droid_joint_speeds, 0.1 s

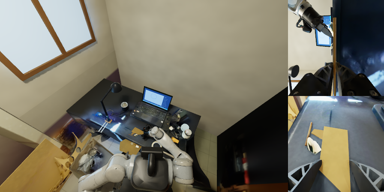R joints -69 -67 44 -100 5 48 33, 384 73 10, 26 64 -73, 93 -37 1, 56. L joints 123 -37 -37 -91 43 26 72, 182 204 -10, 96 -29 -1, -1 0 -100, 3. Camera -103 49 1240, 64 1 -77, 4 -100 2

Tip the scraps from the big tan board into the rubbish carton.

[-0.31, -0.03, -0.08, -0.36, -0.09, 0.17, -0.24, 0.50, 0.00, 0.00, 0.00, 0.00, 0.00, 0.00, 0.00, 1.00]
